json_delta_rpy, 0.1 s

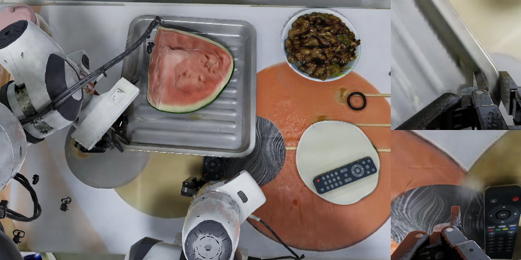R 300 -68 59, 42 -10 -90, 23 97 1, 58. L 380 133 102, -28 -37 -89, -78 62 -2, 18. Camera 113 -14 1100, 28 -1 -96, -2 -100 0

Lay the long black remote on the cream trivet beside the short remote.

{"right": {"position": {"x": -1.1, "y": 1.6, "z": -0.9}, "rotation": {"roll": -0.2, "pitch": 0.0, "yaw": 1.1}, "grip": 0.72}, "left": {"grip": 0.00}}
